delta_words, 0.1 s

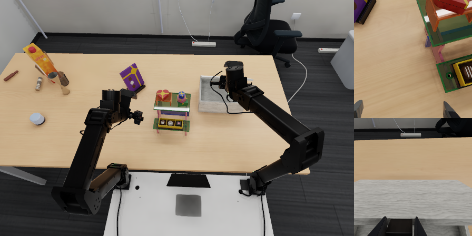R 228 670 610, 7 51 86, 100 0 -8, 22. L -211 714 460, 23 76 61, 93 1 -36, 70. Camera 905, -1 86 51, 100 2 0

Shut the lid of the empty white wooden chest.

R left 2 down 30 near 21 tipnear 4 close 5 L right 0 tipaway 0 open 1
